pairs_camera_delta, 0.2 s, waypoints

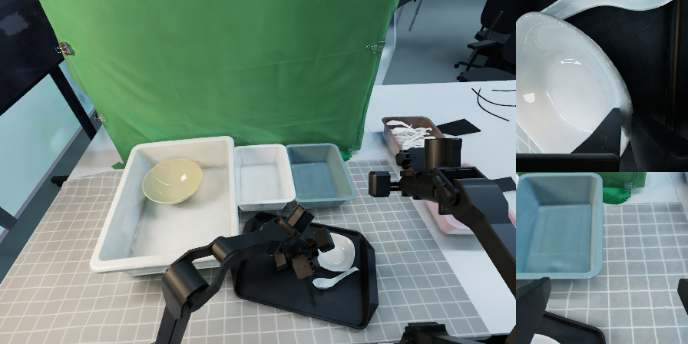R 361 23 678, -3 -7 100, 100 -2 3, 86. L 177 264 791, 62 47 63, -77 52 37, 4. Camera 794, -1 -69 -72

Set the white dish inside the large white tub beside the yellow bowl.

R: position x=+0 y=+0 z=+0 | L: grip=-4
